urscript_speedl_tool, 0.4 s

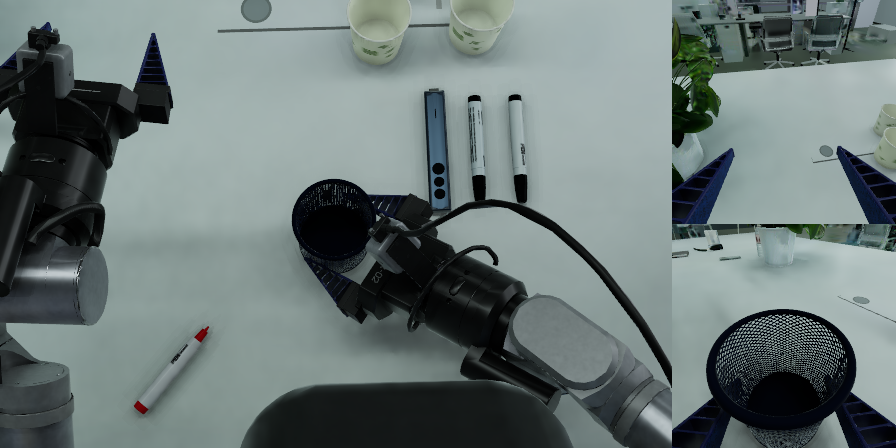R -4 1083 263, -79 34 51, 54 0 84, 86. L -233 895 414, 10 27 96, 99 0 -11, 103. Camera 1129, 0 97 24, 100 0 0

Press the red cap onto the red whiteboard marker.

speedl(in_tool([0.001, -0.002, -0.001, 0.00, 0.00, -0.01]), a=5) # right
rq_move(0) # right
speedl(in_tool([0.000, 0.000, 0.000, 0.00, 0.00, 0.00]), a=5) # left
rq_move(0) # left
